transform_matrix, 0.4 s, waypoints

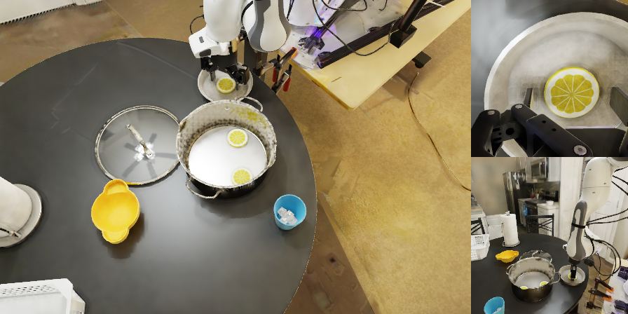R 331 11 13, -1 0 -100, -39 92 1, 82. Camera 768 547 904, -29 -33 -90, -74 67 0
matrix: -0.921 -0.389 -0.006 0.331 -0.389 0.921 0.005 0.011 0.004 0.007 -1.000 0.013; gripper: 0.082

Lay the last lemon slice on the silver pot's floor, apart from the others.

matrix: -0.921 -0.390 -0.007 0.331 -0.390 0.921 0.005 0.011 0.004 0.008 -1.000 0.013; gripper: 0.042
